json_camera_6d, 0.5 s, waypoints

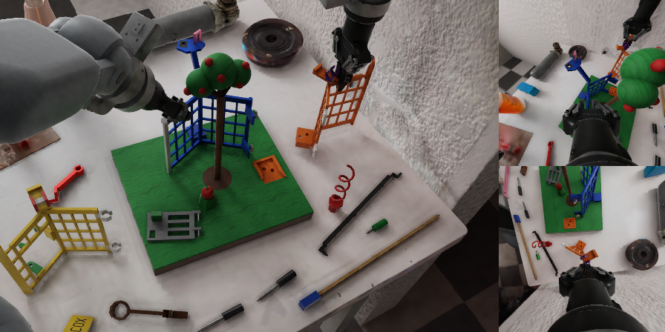R 173 -152 982, -8 59 81, -35 -77 53, 5. L -117 -93 898, 28 12 95, 81 50 -30, 24. Camera 845, 8 -58 -81
{"right": {"position": [0.173, -0.152, 0.982], "rotation": [-0.932, 0.241, -0.271, -0.353, -0.773, 0.528], "gripper": 0.005}, "left": {"position": [-0.117, -0.093, 0.898], "rotation": [0.517, -0.855, -0.041, 0.811, 0.504, -0.298], "gripper": 0.024}}

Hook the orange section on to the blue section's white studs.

{"right": {"position": [0.174, -0.216, 0.931], "rotation": [-0.643, 0.662, -0.384, -0.742, -0.663, 0.098], "gripper": 0.000}, "left": {"position": [-0.117, -0.093, 0.898], "rotation": [0.517, -0.855, -0.040, 0.810, 0.504, -0.299], "gripper": 0.025}}
